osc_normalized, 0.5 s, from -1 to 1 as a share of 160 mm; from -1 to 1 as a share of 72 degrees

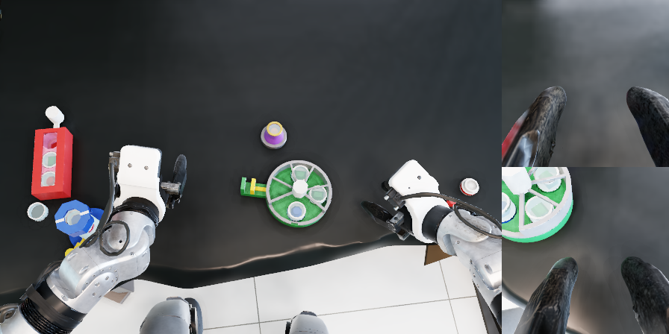R 309 -182 51, 49 52 -70, 73 -68 1, 31. L 322 147 93, 87 -2 -49, -4 -100 -3, 44. Camera 91 -8 723, 35 3 -94, 9 -100 0

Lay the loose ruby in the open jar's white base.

[0.001, -0.465, -0.072, 0.018, -0.021, -0.453, 0.13, -0.205, 0.827, -0.009, 0.001, 0.063, 0.001, -0.28]
